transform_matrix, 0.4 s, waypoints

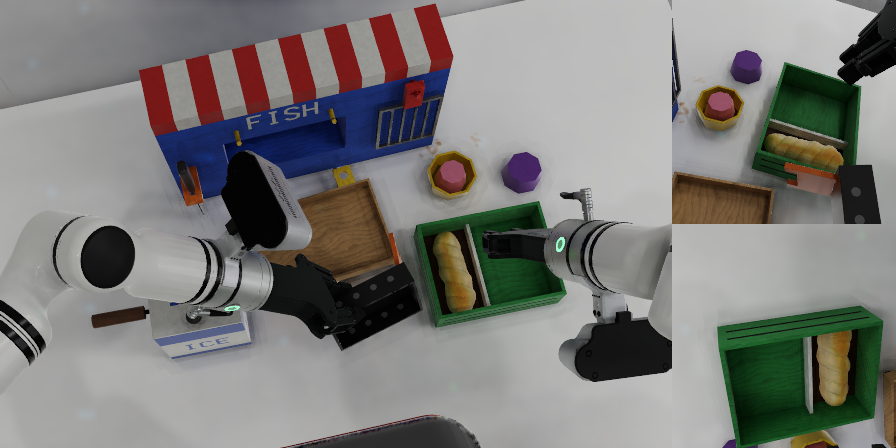R 348 -161 146, 41 17 -90, 4 98 20, 23. L 317 17 131, -7 -63 -78, -94 -22 26, 26. Camera 99 70 1032, 32 -6 -95, -19 -98 0
right matrix: -0.913 0.039 0.407 0.348 0.118 0.978 0.172 -0.161 -0.391 0.205 -0.897 0.146; gripper: 0.023
left matrix: 0.332 -0.941 -0.065 0.317 -0.748 -0.220 -0.627 0.017 0.575 0.257 -0.777 0.131; gripper: 0.026

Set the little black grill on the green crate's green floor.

right matrix: -0.932 0.131 0.339 0.372 0.237 0.926 0.295 -0.129 -0.275 0.355 -0.893 0.226; gripper: 0.022
left matrix: 0.757 -0.636 0.146 0.347 -0.253 -0.492 -0.833 -0.006 0.602 0.594 -0.533 0.172; gripper: 0.014
